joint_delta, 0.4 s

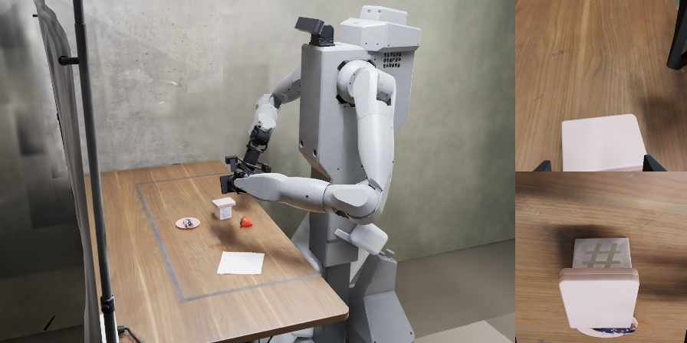R joints -14 -61 55 135 77 28 72, 359 -164 135, 41 5 -91, -12 99 0, 79. L joints 24 40 -53 -106 28 16 41, 442 -68 177, 0 -93 -37, -100 -1 1, 44. Camera 956 1705 901, -32 -88 -34, -94 34 0

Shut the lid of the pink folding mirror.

done
